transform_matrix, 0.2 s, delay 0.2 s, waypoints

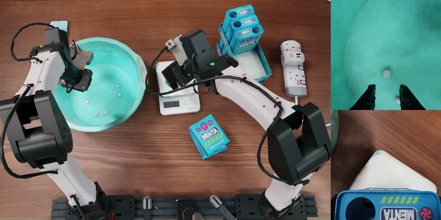R 414 15 118, 45 38 -81, 64 -77 -1, 88. L 387 327 50, 10 -3 -99, -26 -97 0, 22. Camera 25 43 903, 30 1 -95, -1 -100 -2
right matrix: 0.625 0.639 0.449 0.414 0.515 -0.769 0.379 0.015 0.587 -0.006 -0.810 0.118; gripper: 0.088
left matrix: 0.961 -0.257 0.101 0.387 -0.256 -0.966 -0.026 0.327 0.104 -0.001 -0.995 0.050; gripper: 0.022

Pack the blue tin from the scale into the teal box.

right matrix: 0.635 0.634 0.442 0.414 0.515 -0.773 0.370 0.014 0.576 -0.007 -0.817 0.111
left matrix: 0.961 -0.257 0.101 0.386 -0.256 -0.966 -0.029 0.327 0.105 0.002 -0.994 0.050
